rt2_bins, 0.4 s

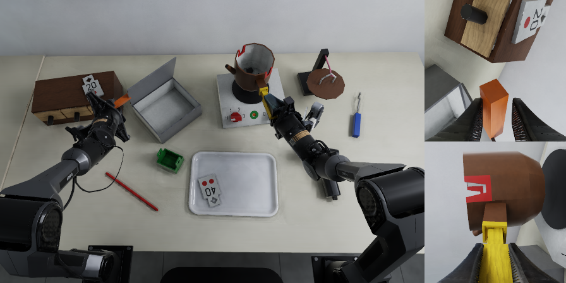R 438 -119 168, 86 50 -11, -11 -3 -99, 22. L 422 327 146, 81 18 -56, 45 44 78, 27. Camera 0 -1 855, 41 5 -91, 5 -100 -3

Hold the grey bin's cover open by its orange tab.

0 119 158 131 110 121 132 255 131 131 129 129 129 128 187
